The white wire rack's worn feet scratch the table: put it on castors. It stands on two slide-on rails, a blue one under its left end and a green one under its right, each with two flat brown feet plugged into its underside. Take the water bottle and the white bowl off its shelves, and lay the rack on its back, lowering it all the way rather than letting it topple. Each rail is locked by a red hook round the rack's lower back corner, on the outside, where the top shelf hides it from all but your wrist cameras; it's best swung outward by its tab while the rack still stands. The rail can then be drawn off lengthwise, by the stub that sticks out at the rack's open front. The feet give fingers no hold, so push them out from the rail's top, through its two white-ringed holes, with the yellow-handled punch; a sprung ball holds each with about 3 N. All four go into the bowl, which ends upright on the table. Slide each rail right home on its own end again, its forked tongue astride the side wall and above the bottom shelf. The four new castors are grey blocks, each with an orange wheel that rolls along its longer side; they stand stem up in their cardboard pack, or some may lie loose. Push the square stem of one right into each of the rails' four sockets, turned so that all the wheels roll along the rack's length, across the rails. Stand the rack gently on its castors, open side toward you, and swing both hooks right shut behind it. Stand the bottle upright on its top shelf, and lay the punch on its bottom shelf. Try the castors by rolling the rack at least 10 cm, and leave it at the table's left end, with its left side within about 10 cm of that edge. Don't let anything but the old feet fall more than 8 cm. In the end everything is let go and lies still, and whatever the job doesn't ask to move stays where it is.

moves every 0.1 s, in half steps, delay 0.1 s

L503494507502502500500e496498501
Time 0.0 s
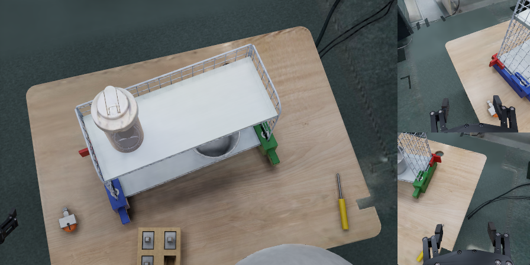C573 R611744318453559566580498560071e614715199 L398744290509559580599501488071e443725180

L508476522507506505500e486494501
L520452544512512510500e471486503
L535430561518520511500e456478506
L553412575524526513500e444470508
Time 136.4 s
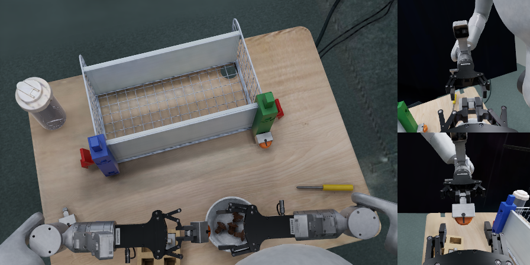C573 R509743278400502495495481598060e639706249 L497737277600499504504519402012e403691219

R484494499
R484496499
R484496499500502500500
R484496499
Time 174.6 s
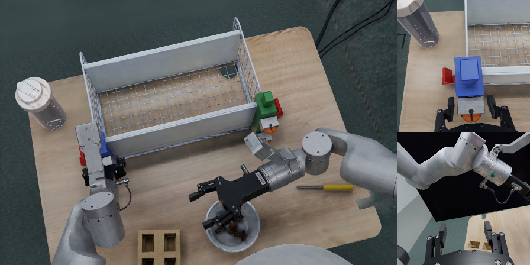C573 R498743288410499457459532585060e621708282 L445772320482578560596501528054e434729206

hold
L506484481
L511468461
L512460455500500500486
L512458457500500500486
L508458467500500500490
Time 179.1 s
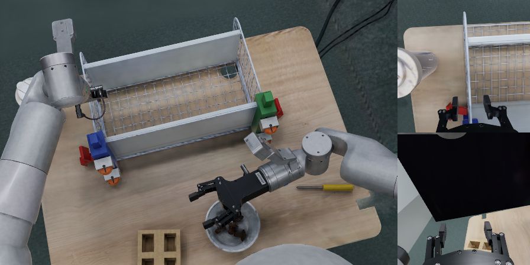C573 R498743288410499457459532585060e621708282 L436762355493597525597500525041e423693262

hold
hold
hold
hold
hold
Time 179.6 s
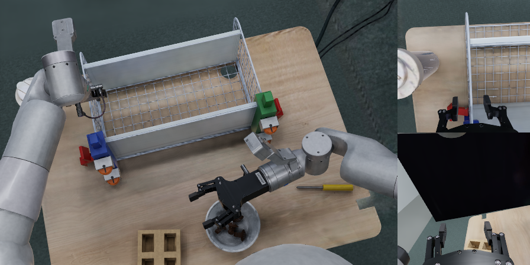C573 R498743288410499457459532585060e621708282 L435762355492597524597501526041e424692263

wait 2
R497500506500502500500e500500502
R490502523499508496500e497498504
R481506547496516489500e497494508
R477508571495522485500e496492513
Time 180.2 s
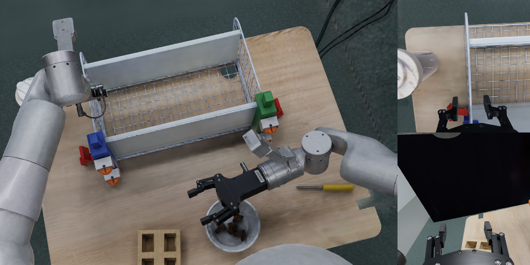C573 R497744291408501461463534587060e621707283 L436762355492597525597501526041e424692263

R474512589496526479500e493488517
R475518603494530475500e492486521
R481518614495534473500e492482523
R490524622496538467500e492480523
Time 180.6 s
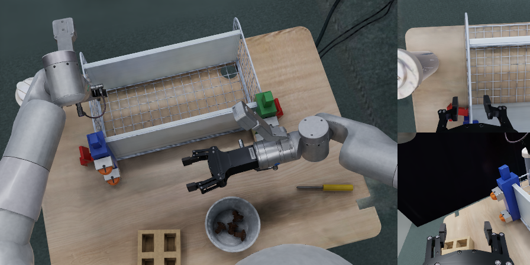C573 R492748310403515480489542590060e620705286 L436762355492597525597501526041e424692263

R502528622496538465500e491478525
R515524619497536463500e491476525
R527526617497534461500e489474526
R537520608499534459500e489474524
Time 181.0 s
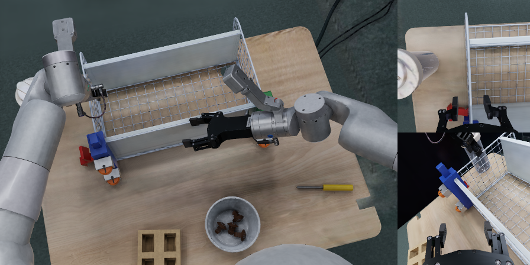C573 R495755335409542506526544586060e619700290 L436762355492597525597501526041e424692263

R549516598501532460500e492472523
R556506583503526462500e492472521
R562502574503524462500e492472521
R563498566505520464500e492474519
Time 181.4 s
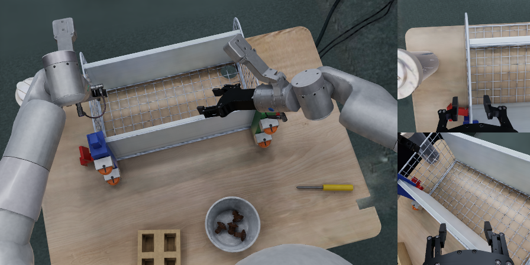C573 R506759354430567524556531577060e617695295 L436762355492597525597501526041e424692263

R559492554504516466500e493478517
R553488542503514470500e494480513
R541484534504510478500e494484511
R530486526505506485500e497488508
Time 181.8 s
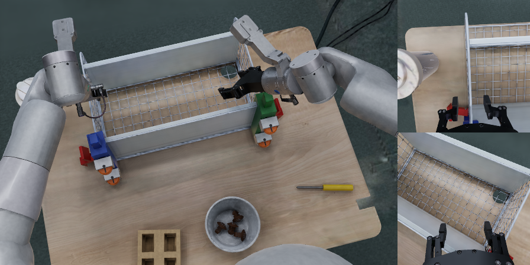C573 R519759364451580533570514570060e616691298 L436762355492597525597501526041e424692263

R518492513502504490500e497492504
R505496505e498496502
hold
hold
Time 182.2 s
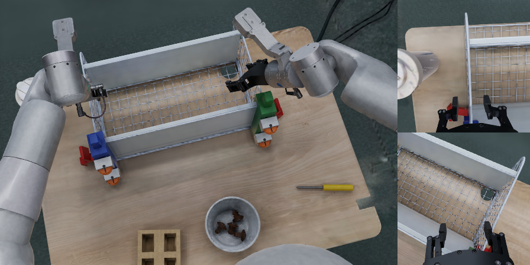C573 R522757367456583535573509568060e616689298 L436762355492597525597501526041e424692263

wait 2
R501502504500502500500e498502502
R506504521498510498500e487504506
R513506541495522493500e473506515
R515506552492528490500e458508521
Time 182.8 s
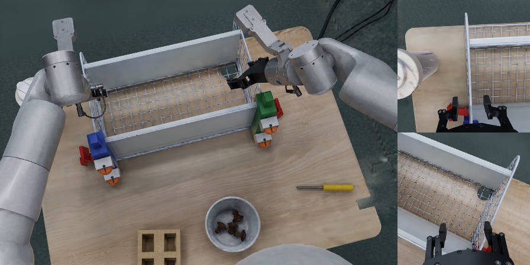C573 R524758370460584537577509563060e614690299 L436762355492597525597501526041e424692263

R515504554490532490500e449510523
R516508548488534488500e443510524
R514510533484532487500e439510521
R511510520482528487500e438508519
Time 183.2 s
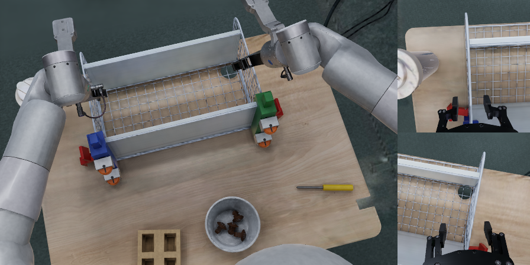C573 R529761380477590536590505543060e604692304 L436762355492597525597501526041e424692263

R506510509482522489500e442506516
R502508498484518489500e449504513
R501504496485514491500e460502509
R495502495491506496500e475500506
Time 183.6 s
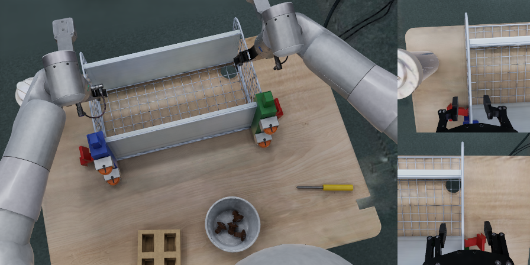C573 R531763381491596527596501527060e594693307 L436762355492597525597501526041e424692263

Re489500502
hold
hold
hold
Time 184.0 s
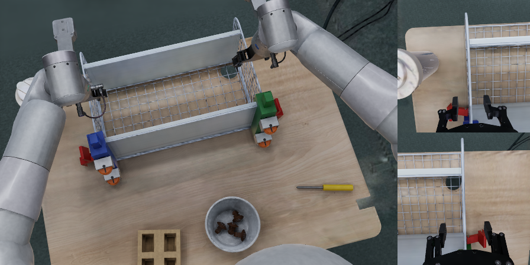C573 R531763380493597524597501525060e591693307 L436762355492597525597501526041e424692263

hold
R500508502500500500480 L500508502
R499514504500500500480 L499514504
R498520502500500500487 L499518504
R498520500 L500520502
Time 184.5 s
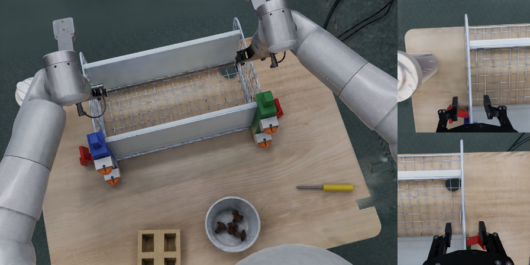C573 R531764381493597525597501525042e590693307 L435764356492597525597501526041e424692263

R498518500e499488506 L500518502e502484509
R500514502e499484506 L500516502e500480510
R503506507 L493508503498500500500
R503508505 L496510501
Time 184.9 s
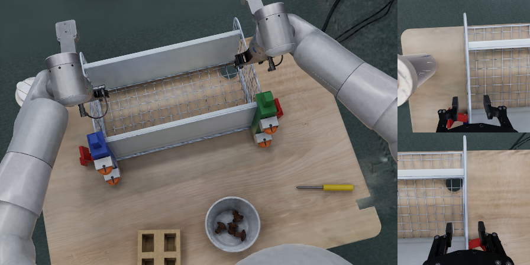C573 R530768381493597524597501526041e589692308 L436767357493597525597501526041e425691265

R500510502 L500510502
R500512502 L500510502
R498508500 L500508500
R498508500e499488504 L500508498e499488504
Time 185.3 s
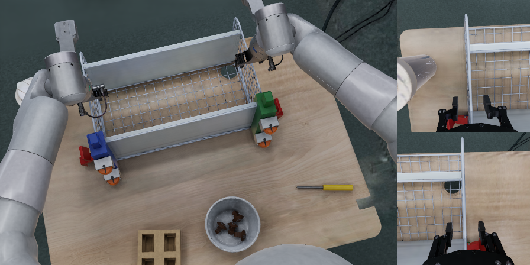C573 R530769382493597524597501525041e588692308 L435769358493597524597500526041e426690266

R498510500e497486506 L500510498e499486506
R503506507 L496506501
R499506504 L498508502
R499508504 L500508502
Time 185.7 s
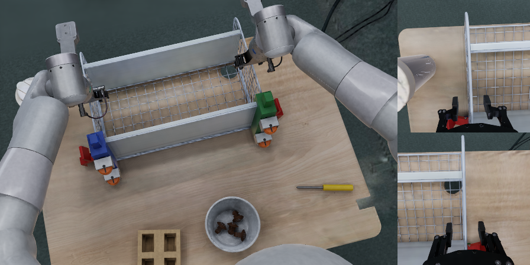C573 R530771382493597524597501525041e588691309 L435770358493597524597500526041e426689266

R498508502 L500510502
R500510502 L500510500
R500512502 L500512500
R500508500500500500460 L498508500500500500460e499490504
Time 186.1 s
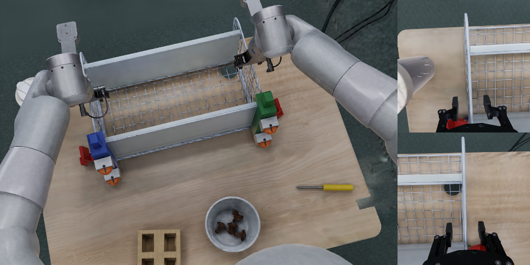C573 R530772383493597525597501525041e587691309 L435772358493597524597500526041e427689267

R498504498500500500460e500492502 L500504498500500500460e498490502
R498502498500500500473e502492502 L496498499500502502472
R500496502500500500492 L498500498500500500492
R498496502
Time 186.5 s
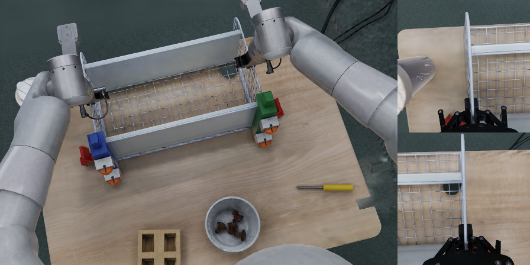C573 R530774382493597524597500525004e587690309 L435773358493597524597501525004e427688267

R498496502
R496496501
R496496501
R496496501
R496496501
R496496501
R496496501
R498496502
R498496502
R498496502
R500478490515500505497 L502480490513500504496
R502458478529500507497 L504462478527500507496
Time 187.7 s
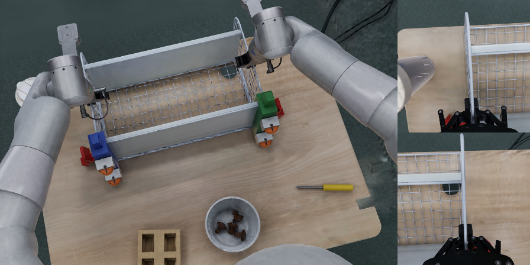C573 R530773382493596526597500525004e589690308 L435772358492596526597501526004e425688266

R508454467531498510497 L510456469531502506496
R510458467531500510497 L512456470531502508496
R508456481531500508497 L507452485533502508496
R503454492531500508497 L503452496533502508496
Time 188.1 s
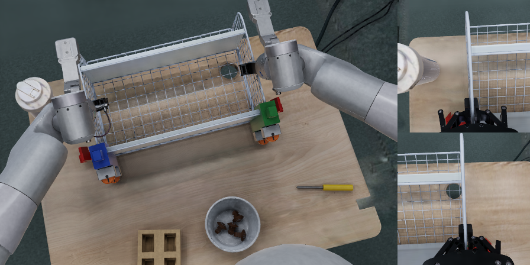C573 R531764377488588547597500525005e605691304 L436764352487588546597501526004e413688252

R500454498533500510497 L502454502533502506496
R501460496533500510497 L502456502533502506496
R501466492533500508497 L502462498533502508496
R502468490533500508497 L503466496533502508496
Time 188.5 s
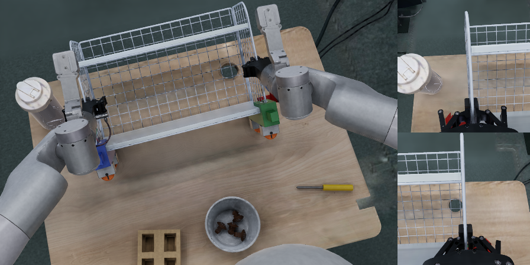C573 R531756377483573566597500525005e613691299 L436756352483574565597500525004e408689243

R502472488531500508497 L503470494531502508496
R502474488531500508497 L503470492531500508496
R502476488533500508497 L501474492533500508496
R503480486533500510497 L503478492535502508496
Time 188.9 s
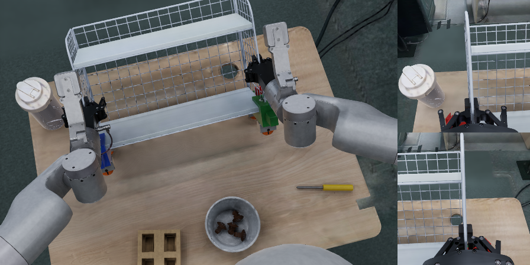C573 R531750375479555581597500525005e618693295 L436751350479556580597500525004e406690236

R503486484533500510497 L502482490533502508496
R503490482533502508497 L502486490533500508496
R504494476529502507497 L505490483529500507496
R507498473523500506497 L506492479523500506496
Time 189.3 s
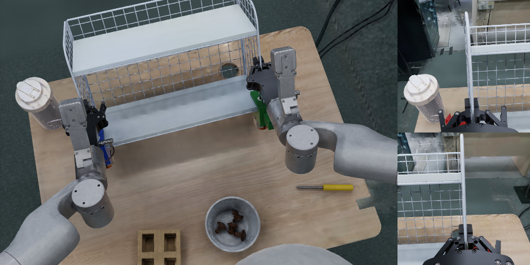C573 R532748372477534591597500525004e620697292 L437748348477535591597500525004e406694232

R507498471521500506497 L506492477521500506496
R505498470519500506497 L506492479521500506496
R505502470517500505497 L506496479517502505496
R507504471515500505497 L506500479516502503496
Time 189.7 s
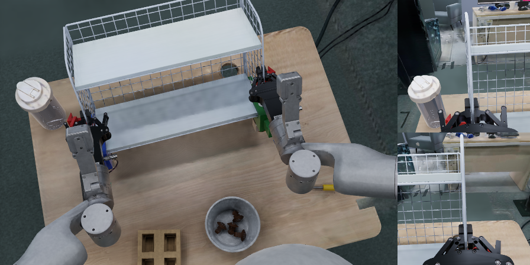C573 R533748367476521595597500525004e620701289 L438749342476521595597500525004e407697229

R505502472515500505497 L506496479518500503496
R506500477513500504497e502526478 L506496481515500505496
R506504477513500504497e503530474 L505498483513500504496
R507506473515502505497 L506498481516502503496
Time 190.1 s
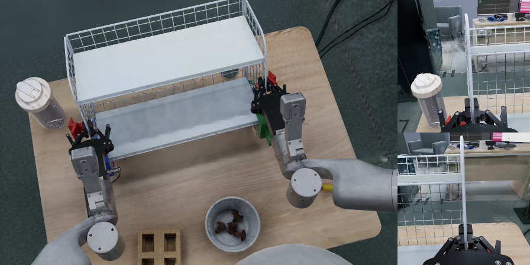C573 R534750362475511596597500525004e620705286 L439750337475512596597500525004e408700228

R507506471515502505497 L508500479518502503496
R507508471515500505497 L508502479517500505496
R509506475513500504497e500530467 L508502481514500503496
R507508475514500503497e501534462 L505504483514502503496e514528480
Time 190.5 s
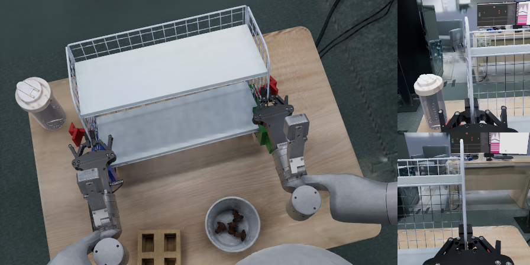C573 R535751356475501597597500525004e619710283 L440752332475501597597500525004e410704226

R509512473513500504497 L505504483513502504496e516532477
R509514475511502504497 L508506481514500503496
R506510479512502502497 L505506483512500502496
R506512479510500502497e497530459 L504506487510500502496
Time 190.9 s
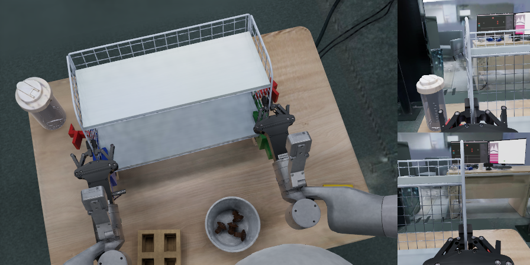C573 R536753352476491597597500524004e618715277 L441753328476492597597500524004e412709223

R508512481508500501497e501532451 L506506487510500502496e516526477
R510512481506502503497 L508504491508502501496e517526473
R507512483504500503497 L504506491506502501496
R505512483504500501497 L504508491506500501496
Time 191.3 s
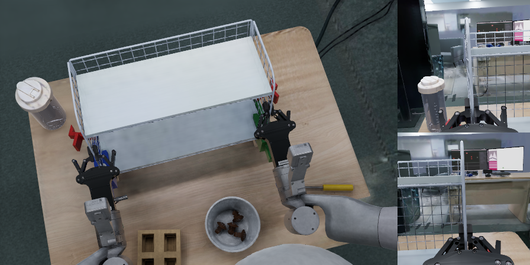C573 R537754350476485596597500524004e617720271 L442754325476486596597500524004e415714220

R505514483506500501497e497524459 L504508491506500501496
R505514485e497528451 L504508491e517522475
R507516483502502500497 L506508491504500501496e520524469
R507514483502502500497 L504508491
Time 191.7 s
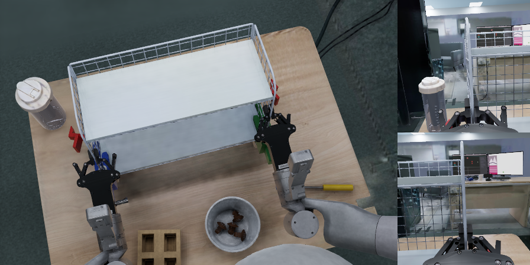C573 R537755348476481595597500525004e617723266 L442755323476482595597500524004e417716217

R505514485502500500497 L504510491504500501496
R505514485502500500497e494518464 L503508492
R504514487502500500497e493520458 L503508492504500501496e518518479
R505516483502500500497 L503508492e521520473
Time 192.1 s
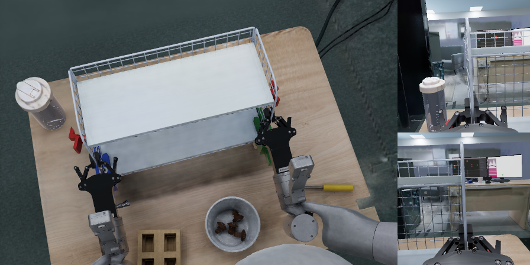C573 R537755347476479595597500525004e616725263 L442756322476479595597500524004e419719215

R505516485502500500497 L504510491502500500496
R505516485502500500497 L504510491504500501496
R505516485502500500497e492514468 L503510492
R505516485502500500497e491516462 L503510492502500500496e520516481
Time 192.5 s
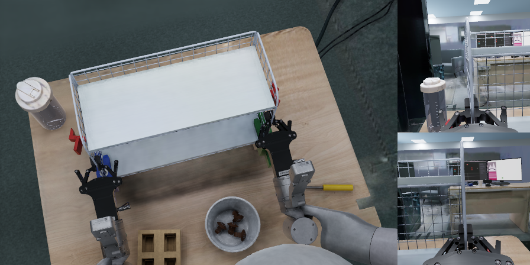C573 R538756345476475594597500525004e614727259 L443757320476476594597499524004e423722212

R505516483502502500497 L503508492504500501496e522518478
R504514487 L503508494
R504512491 L502506498
R503510492 L504504499
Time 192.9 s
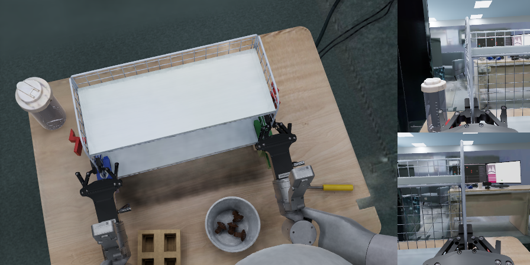C573 R538757344477473593597500524004e612730255 L443758320476474593597499525004e426724209

R503510492 L504504499
R503510492 L502504498
R503510492 L502504500
R503510492 L502504500
R503510494 L502504500
R503510494 L502504500
R503508494 L502502498
R503508494
R503510492504500501507 L503504496504500503507
R502512490510500502500 L503506494509500504500
R503512486506500501500 L504506491508500501500
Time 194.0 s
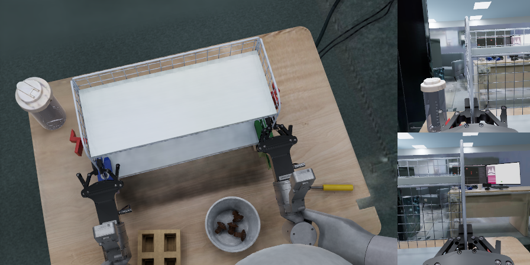C573 R538758343477472593597500524004e612730255 L443758319477473593597500524004e426725209

R506512481e494510466 L505508483e519512475
R507510475e500508457 L506506477e516508466
R507510471 L507506475
R506510477 L506506479
